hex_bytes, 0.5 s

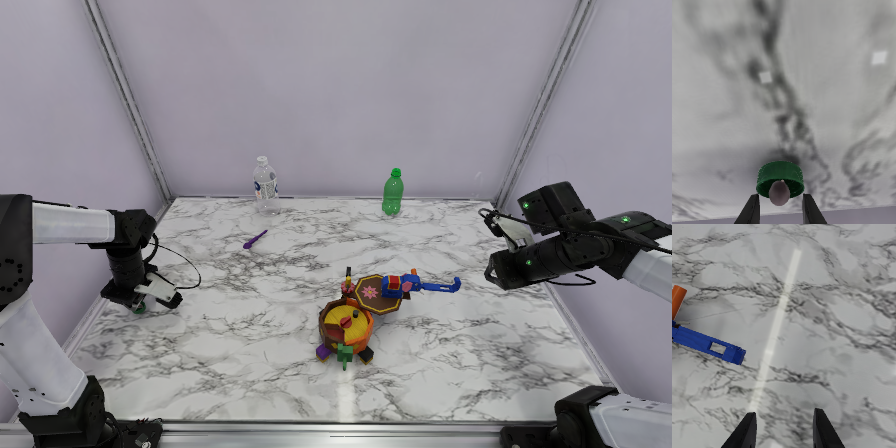R 319 473 421, -14 85 51, 96 -1 27, 29. L -463 628 462, -26 96 3, -14 -1 -99, 27. Camera 659, 1 64 77, 100 -1 0

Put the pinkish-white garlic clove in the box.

800800800800800800AF27FF7F88078077FD80BB5A
